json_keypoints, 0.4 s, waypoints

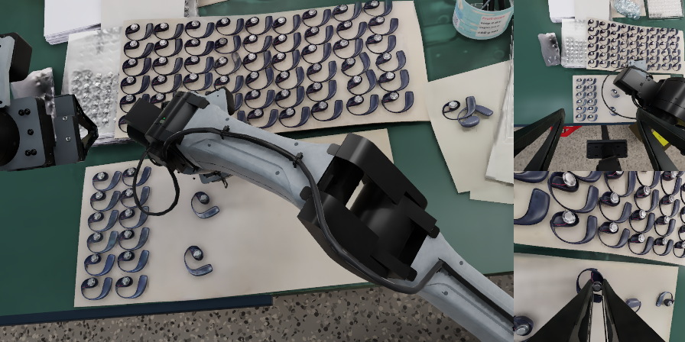R 354 119 40, 39 -21 -90, 13 -95 29, 16. L 271 292 311, 47 -2 -88, -1 -100 2, 98. Camera 7 -22 732, 41 16 -90, -4 -98 -20
{"right": {"points": [307.4, 144.4, 147.8, 351.8, 135.6, 35.3, 356.6, 101.9, 45.4]}, "left": {"points": [214.5, 293.7, 416.8, 270.2, 232.4, 311.7, 270.9, 350.6, 309.7]}}

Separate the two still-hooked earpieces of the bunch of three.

{"right": {"points": [320.6, 143.2, 138.7, 344.3, 139.3, 20.1, 352.2, 110.0, 26.7]}, "left": {"points": [214.3, 293.8, 417.0, 269.9, 232.5, 311.9, 270.7, 350.6, 309.8]}}
